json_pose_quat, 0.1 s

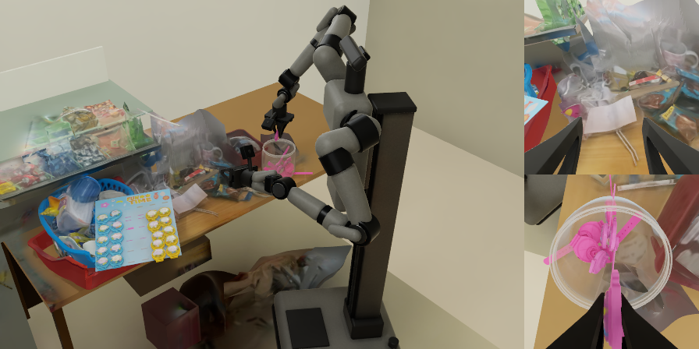R 155 -400 189, 0 0 -100, 81 -58 0, 10. L 371 -86 239, 61 -77 -20, -79 -57 -25, 49. Camera 427 1519 1322, -9 -82 -56, -99 11 0
{"right": {"position": [0.155, -0.400, 0.189], "rotation": [0.001, -0.889, -0.457, 0.001], "gripper": 0.010}, "left": {"position": [0.371, -0.086, 0.239], "rotation": [0.200, 0.649, -0.421, 0.601], "gripper": 0.049}}

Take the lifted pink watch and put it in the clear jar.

{"right": {"position": [0.155, -0.399, 0.146], "rotation": [0.003, -0.890, -0.456, 0.000], "gripper": 0.000}, "left": {"rotation": [0.200, 0.649, -0.421, 0.602], "gripper": 0.050}}
